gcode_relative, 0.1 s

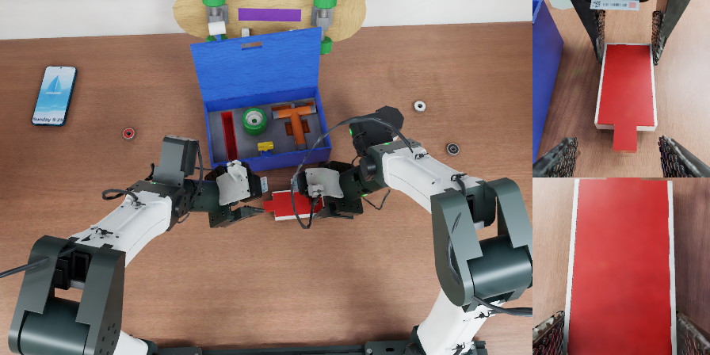R 309 -82 26, -2 59 -81, 100 8 3, 57. L 301 41 82, 13 -81 -58, -99 -12 -5, 51. Camera 23 20 891, 37 0 -93, -3 -100 -1

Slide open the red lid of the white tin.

T1 G91 G1 X-0.4 Y-0.2 Z-0.6 A-0.1 B0.2 C0.1 S16.1
T2 G91 G1 X0.7 Y-1.2 Z-2.9 A-0.1 B-0.2 C-0.1 S50.7
